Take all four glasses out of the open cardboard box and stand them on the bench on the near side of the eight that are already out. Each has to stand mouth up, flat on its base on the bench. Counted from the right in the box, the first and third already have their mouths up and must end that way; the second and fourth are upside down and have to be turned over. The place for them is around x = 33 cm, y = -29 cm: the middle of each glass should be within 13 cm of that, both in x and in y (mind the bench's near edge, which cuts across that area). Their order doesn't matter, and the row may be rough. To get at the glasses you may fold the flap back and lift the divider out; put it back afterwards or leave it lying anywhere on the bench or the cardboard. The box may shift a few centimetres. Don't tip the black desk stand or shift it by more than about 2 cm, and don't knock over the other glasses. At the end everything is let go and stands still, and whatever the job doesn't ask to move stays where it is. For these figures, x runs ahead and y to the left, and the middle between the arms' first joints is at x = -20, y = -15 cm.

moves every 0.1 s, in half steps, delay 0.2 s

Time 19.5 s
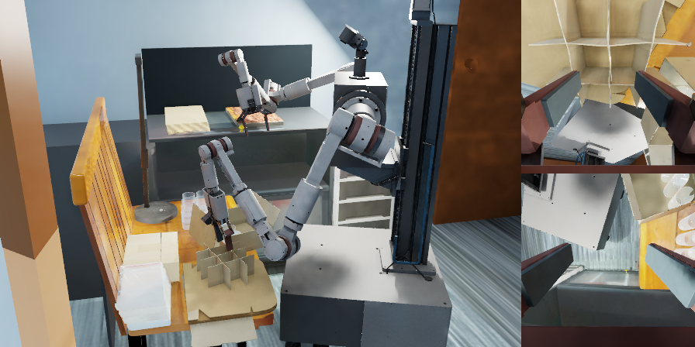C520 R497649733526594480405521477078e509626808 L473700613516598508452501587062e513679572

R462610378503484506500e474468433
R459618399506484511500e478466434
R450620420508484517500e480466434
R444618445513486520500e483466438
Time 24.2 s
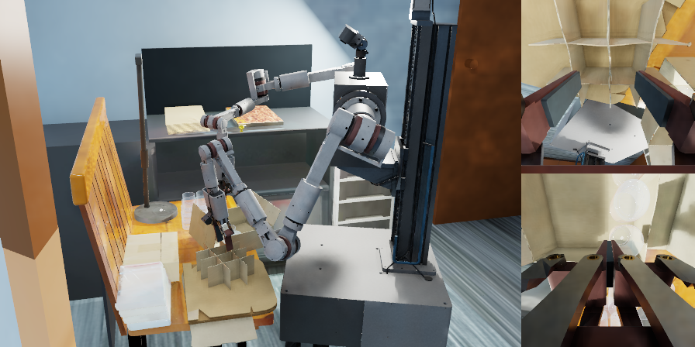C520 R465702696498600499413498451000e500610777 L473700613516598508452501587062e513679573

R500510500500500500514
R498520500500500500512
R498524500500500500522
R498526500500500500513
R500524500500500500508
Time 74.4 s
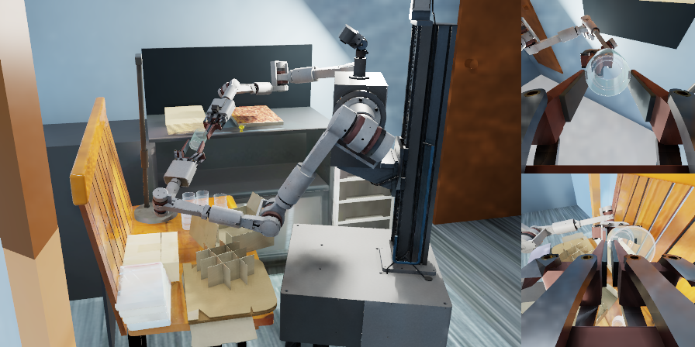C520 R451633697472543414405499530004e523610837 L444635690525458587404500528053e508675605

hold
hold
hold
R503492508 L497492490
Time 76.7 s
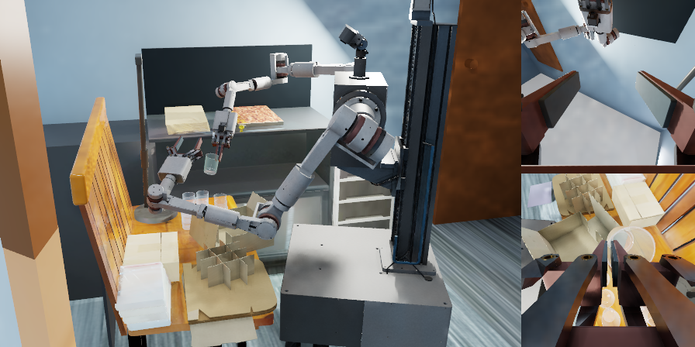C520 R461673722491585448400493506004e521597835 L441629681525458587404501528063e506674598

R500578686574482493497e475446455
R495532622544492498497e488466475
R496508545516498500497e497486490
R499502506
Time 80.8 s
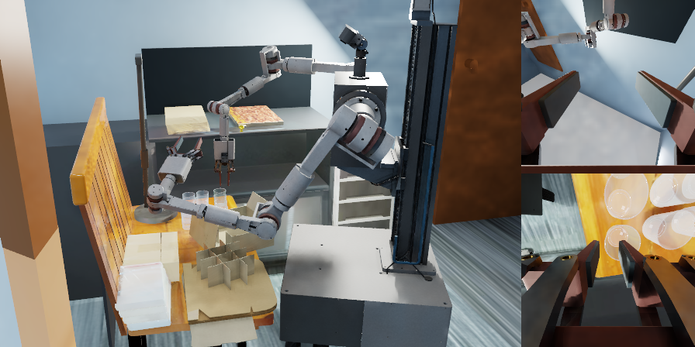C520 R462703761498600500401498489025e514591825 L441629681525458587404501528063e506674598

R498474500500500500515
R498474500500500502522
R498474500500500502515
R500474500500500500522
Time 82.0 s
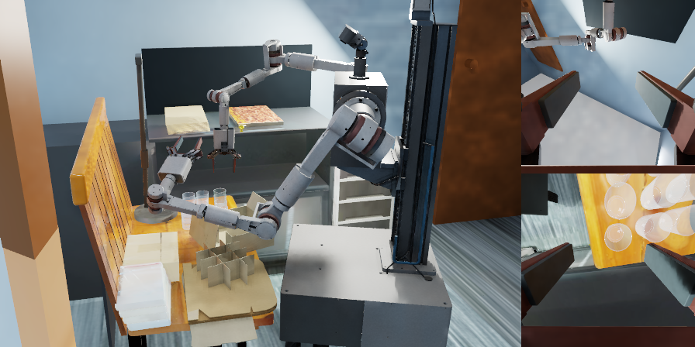C520 R462692761498600500401498489077e516585826 L441629681525458587404501528063e506674598

hold
hold
hold
hold
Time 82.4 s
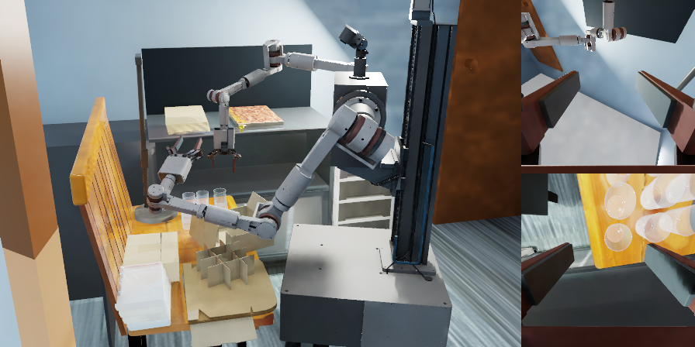C520 R462692761498600500401498489077e516585826 L441629681525458587404501528063e506674598

hold
hold
hold
hold
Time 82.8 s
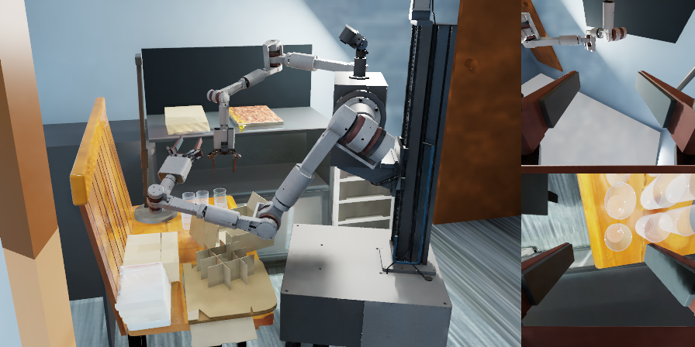C520 R462692761498600500401498489077e516585826 L441629681525458587404501528063e506674598

done
